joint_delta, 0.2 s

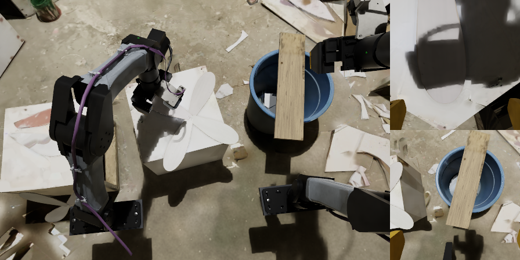R joints -12 77 98 -83 -6 -11, 276 -320 685, 47 1 -88, 2 -100 0, 93. L joints -25 124 92 -63 0 98, 354 118 400, -6 3 -100, -84 54 7, 88. Camera -3 15 1169, 29 -2 -96, -10 -100 -1

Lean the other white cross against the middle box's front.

L496498506526499496501
